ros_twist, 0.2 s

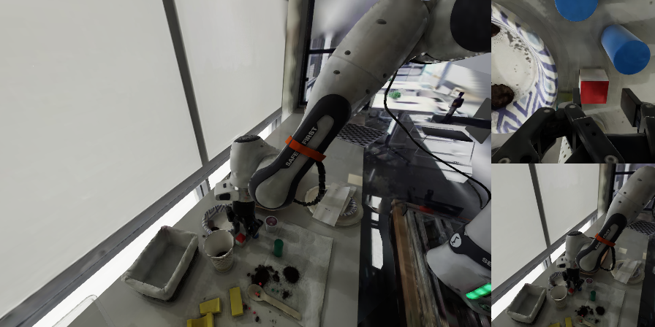R 576 183 51, 1 17 -99, -99 12 1, 46. Camera 362 467 579, 45 -70 -56, -86 -51 -6

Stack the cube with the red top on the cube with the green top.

twist: {linear: {x: 0.012, y: 0.001, z: -0.013}, angular: {x: 0.00, y: 0.00, z: 0.00}}
gripper: {position: 0.046}
